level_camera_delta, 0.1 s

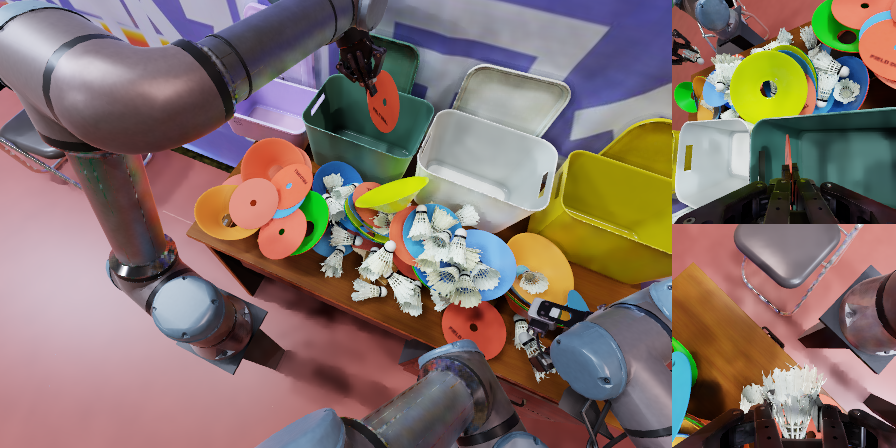R 425 670 54, -1 100 -9, -94 -4 -34, 38. L 91 508 633, 41 84 -35, -76 53 39, 3. Camera 804, 1 88 47, 100 -1 0

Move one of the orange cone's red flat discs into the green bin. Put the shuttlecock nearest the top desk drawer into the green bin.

R500500500500500500462 L529605495500501502497
